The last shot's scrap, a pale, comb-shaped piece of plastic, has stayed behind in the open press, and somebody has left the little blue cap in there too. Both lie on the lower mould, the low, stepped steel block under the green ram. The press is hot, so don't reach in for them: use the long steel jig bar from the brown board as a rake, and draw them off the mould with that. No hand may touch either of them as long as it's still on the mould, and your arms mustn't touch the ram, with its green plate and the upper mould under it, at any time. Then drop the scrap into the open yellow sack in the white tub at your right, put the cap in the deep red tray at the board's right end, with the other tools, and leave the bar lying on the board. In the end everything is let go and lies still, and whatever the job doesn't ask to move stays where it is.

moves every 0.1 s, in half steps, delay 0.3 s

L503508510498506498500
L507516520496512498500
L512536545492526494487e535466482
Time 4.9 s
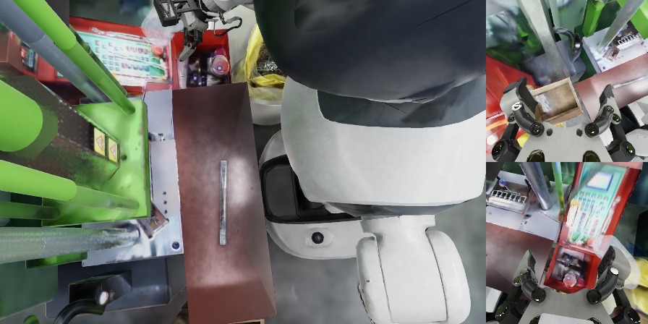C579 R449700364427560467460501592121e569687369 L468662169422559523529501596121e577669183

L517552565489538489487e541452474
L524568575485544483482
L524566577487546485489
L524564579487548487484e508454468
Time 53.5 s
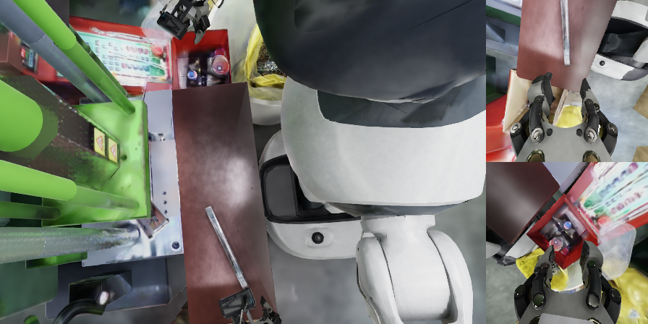C579 R461714376477590464418503557049e520593411 L502710201481588543591501540049e552583167

hold
hold
hold
hold
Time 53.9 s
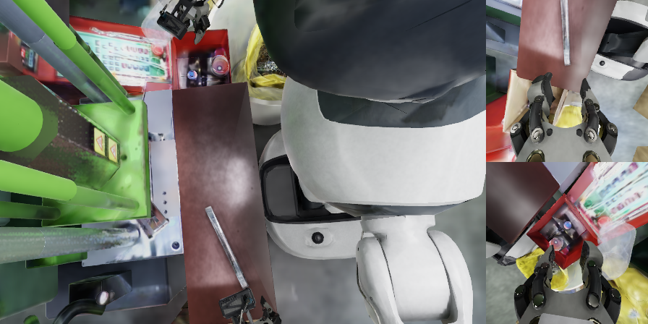C579 R461714376477590464418503557049e520593411 L502710201481588543591501540049e552583167

hold
hold
hold
hold
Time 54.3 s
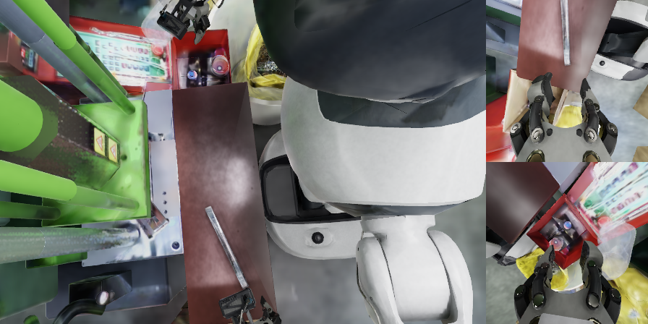C579 R461714376477590464418503557049e520593411 L502710201481588543591501540049e552583167

done
